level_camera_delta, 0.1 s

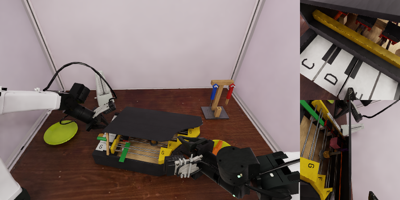R 92 417 302, -60 23 76, 7 -94 34, 43. L -194 536 487, 68 72 11, 28 -12 -95, 0. Camera 630, 0 62 78, 100 1 0

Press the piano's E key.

R500500500500500500501 L496505492489502497500
